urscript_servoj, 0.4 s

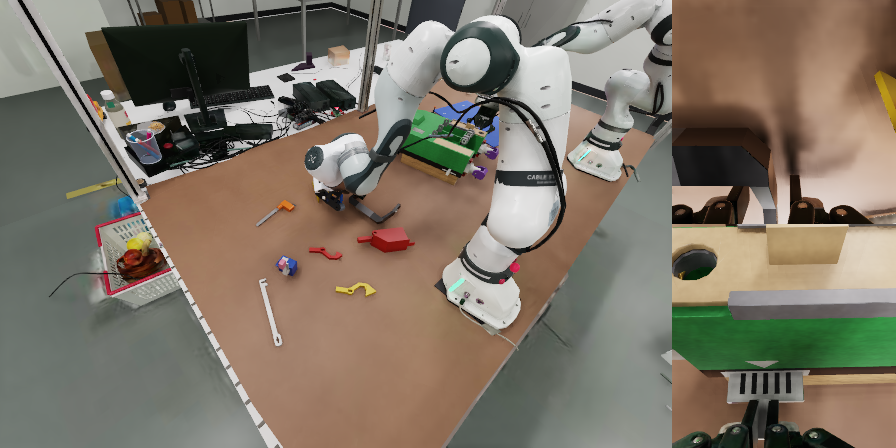R joints 83 27 -45 -129 82 132 -127, 391 -107 72, -13 56 -82, 97 22 0, 10. L joints 6 27 8 -129 -59 126 -31, 488 518 17, 4 -65 -76, 100 7 0, 32. Camera -50 1170 752, 47 -48 -74, -66 -75 7
servoj([1.4447, 0.4672, -0.7923, -2.2478, 1.4259, 2.3027, -2.2105]) # right
rq_move(226) # right
servoj([0.1099, 0.4658, 0.1327, -2.2432, -1.0330, 2.2016, -0.5340]) # left
rq_move(164) # left

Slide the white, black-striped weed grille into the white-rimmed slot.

servoj([1.4572, 0.4906, -0.7695, -2.2103, 1.4395, 2.3083, -2.1819]) # right
rq_move(255) # right
rq_move(163) # left
